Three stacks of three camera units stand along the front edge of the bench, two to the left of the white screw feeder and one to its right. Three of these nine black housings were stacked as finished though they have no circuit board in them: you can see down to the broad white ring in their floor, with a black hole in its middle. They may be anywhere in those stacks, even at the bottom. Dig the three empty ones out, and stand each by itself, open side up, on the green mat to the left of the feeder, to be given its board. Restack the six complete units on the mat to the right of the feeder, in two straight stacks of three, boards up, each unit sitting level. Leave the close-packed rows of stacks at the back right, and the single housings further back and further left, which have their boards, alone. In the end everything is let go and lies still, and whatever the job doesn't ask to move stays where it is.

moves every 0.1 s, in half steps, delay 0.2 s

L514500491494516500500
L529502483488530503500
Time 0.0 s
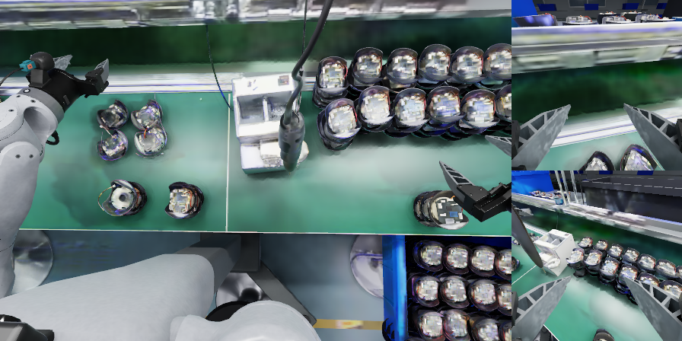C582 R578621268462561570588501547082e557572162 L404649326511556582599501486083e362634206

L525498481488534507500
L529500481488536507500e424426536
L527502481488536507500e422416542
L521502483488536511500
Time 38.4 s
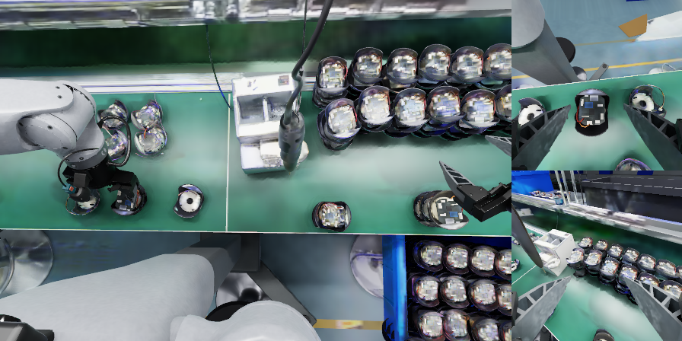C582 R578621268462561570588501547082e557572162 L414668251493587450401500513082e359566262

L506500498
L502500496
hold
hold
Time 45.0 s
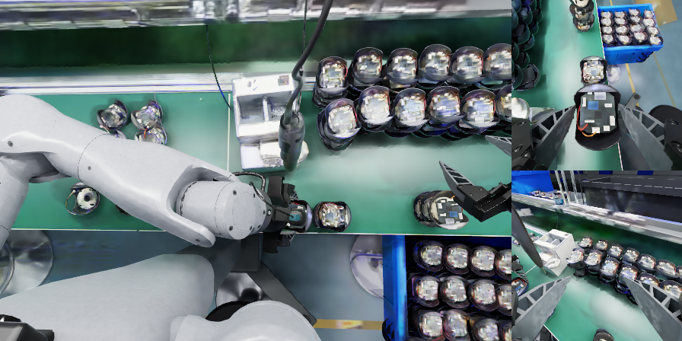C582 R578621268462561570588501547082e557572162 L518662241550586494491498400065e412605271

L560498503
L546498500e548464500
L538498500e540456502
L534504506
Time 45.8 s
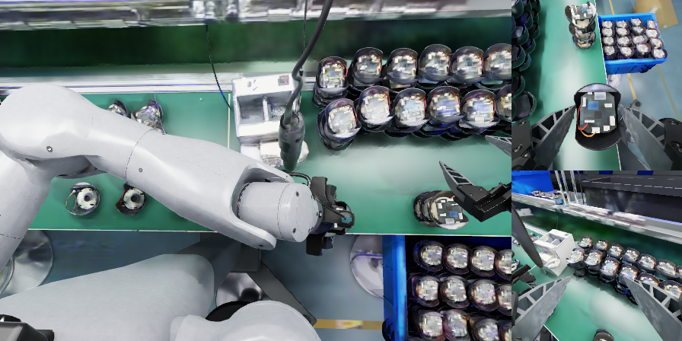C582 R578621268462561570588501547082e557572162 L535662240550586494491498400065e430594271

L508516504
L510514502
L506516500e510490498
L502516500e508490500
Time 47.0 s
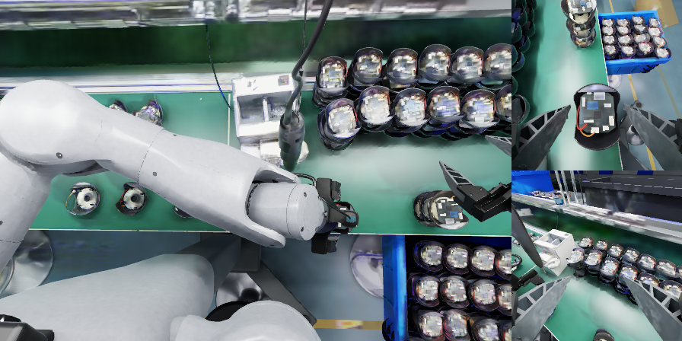C582 R578621268462561570588501547082e557572162 L537667241550587495490499400082e434590270

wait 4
L500488500
L500476500
L500462500
L500454500
L492444500
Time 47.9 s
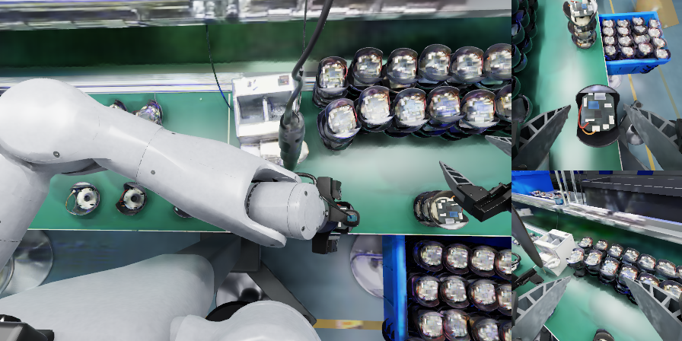C582 R578621268462561570588501547082e557572162 L537663241549587495491499400082e434588271

L484438501e485452515
L472446503e477444517
L464454508
L476474505
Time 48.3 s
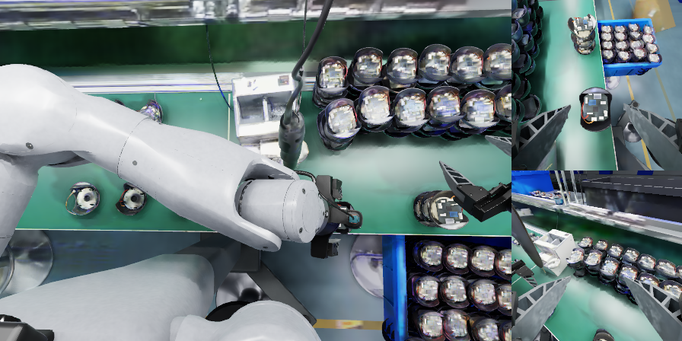C582 R578621268462561570588501547082e557572162 L534653241550587494491499400082e431583273

L492488502
L498498498
L500498498
hold
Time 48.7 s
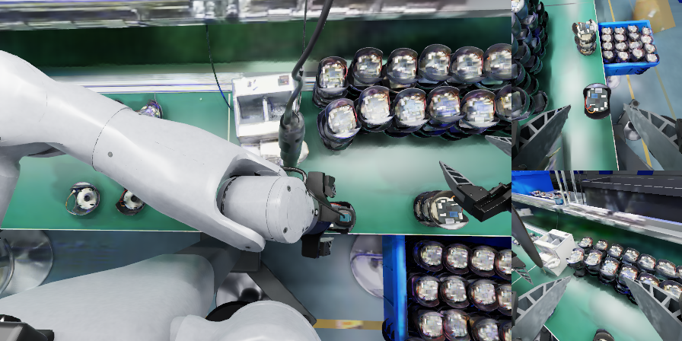C582 R578621268462561570588501547082e557572162 L531650242550587495491499400082e428579274

hold
hold
hold
hold
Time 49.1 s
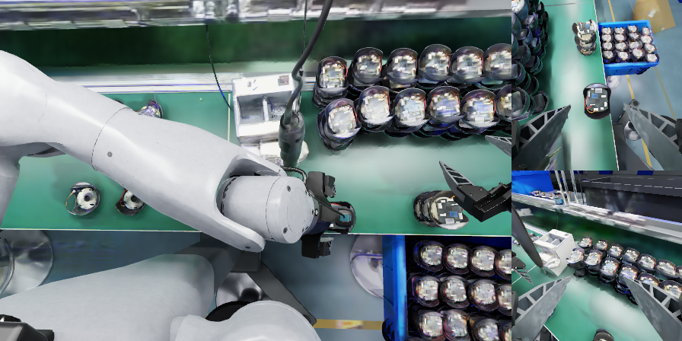C582 R578621268462561570588501547082e557572162 L531649242550587495491499400082e428579274

hold
hold
hold
hold
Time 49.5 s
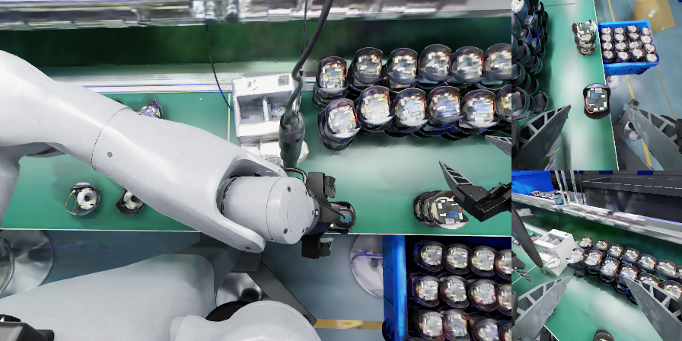C582 R578621268462561570588501547082e557572162 L531649242550587495490500400082e428579274

hold
hold
hold
hold
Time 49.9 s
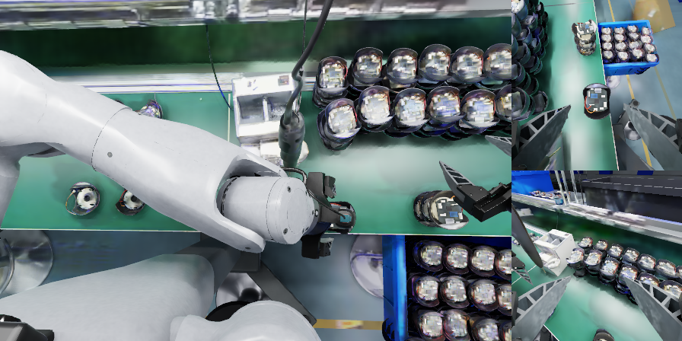C582 R578621268462561570588501547082e557572162 L531649242550587495490500400082e428579274

done
